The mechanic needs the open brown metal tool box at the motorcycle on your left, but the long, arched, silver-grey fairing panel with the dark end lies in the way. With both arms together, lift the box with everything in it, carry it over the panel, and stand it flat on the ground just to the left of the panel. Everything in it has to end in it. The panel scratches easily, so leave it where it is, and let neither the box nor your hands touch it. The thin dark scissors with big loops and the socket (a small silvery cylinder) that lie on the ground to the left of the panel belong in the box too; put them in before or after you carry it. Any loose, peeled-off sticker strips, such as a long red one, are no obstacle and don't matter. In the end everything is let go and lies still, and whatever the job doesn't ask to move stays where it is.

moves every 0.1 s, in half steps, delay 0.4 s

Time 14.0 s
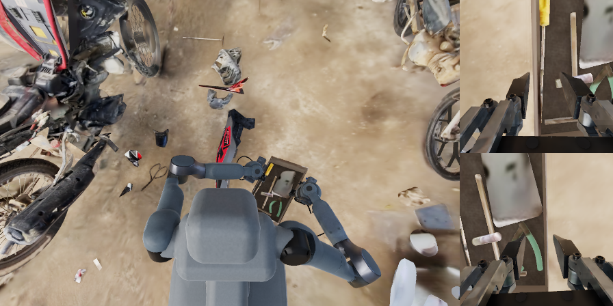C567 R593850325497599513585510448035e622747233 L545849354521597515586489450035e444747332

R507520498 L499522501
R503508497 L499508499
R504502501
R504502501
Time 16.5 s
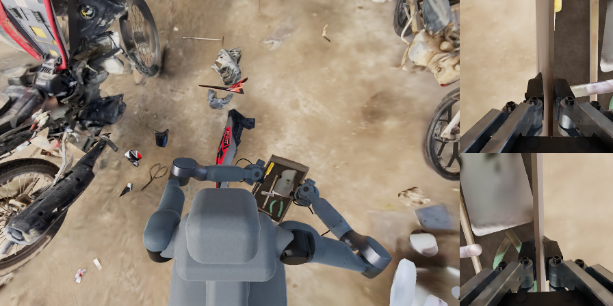C567 R593854323497599511584508447008e630737243 L544854352520597514586490450008e445749331

R501492511 L502490510
R502492510 L503492508
R502494507 L503494506
R502494507 L503494506
R502484510 L503486506
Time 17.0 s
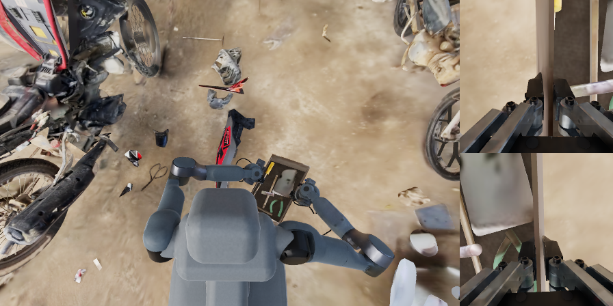C567 R593853323497599511584508447008e631734244 L544853352520597514586490450008e444749331

R502476510 L503478508
R502454513 L503456511
R502436515 L505438513
R498418520e527424524 L499418516
R492406520e527410530 L494406519
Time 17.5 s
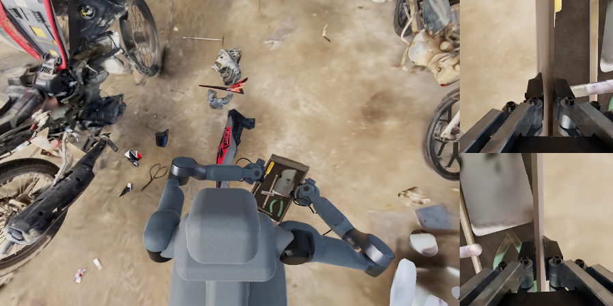C567 R593852324497599511584508447008e632733244 L544852353520597514586490450008e444748332

R477414520 L478414515
R464426519504496498493 L464426513503498500493
R446444518503492500493 L439444504500492500493e438462509
R435454524503486500493 L425456502501488499493e425466502
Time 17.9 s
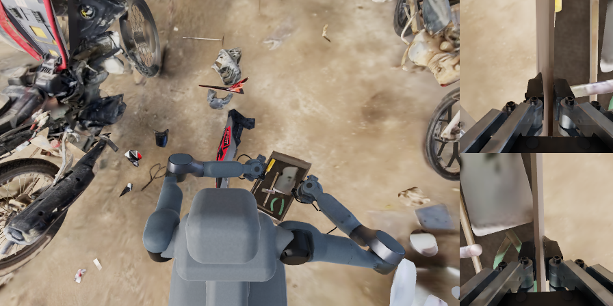C567 R593842324497599510584508447008e635724247 L543842353520597514586490450008e442744334

R411472524504486501493 L402474500503488500493
R396484522503486500493 L388488495503488500493
R388492520501486501493 L379494493501486501493
R389492521501486501493e459584563 L381494494503486500493
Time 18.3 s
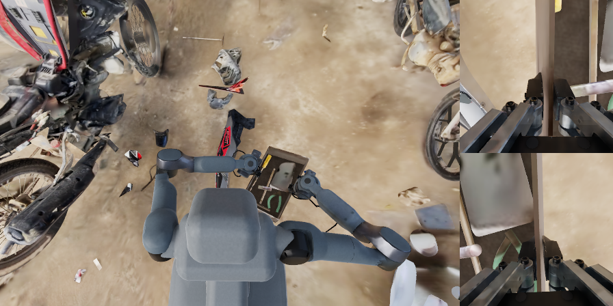C567 R584827327497599511586508450008e636722250 L534827354520597514588489454009e430737336

R389492518503486500493e458568576 L382496493503486500493
R389490518503484500493 L382498490503488500492
R389492518503484500494 L381500489501488501492
R388492517501486501494e474498627 L381500489501486501492
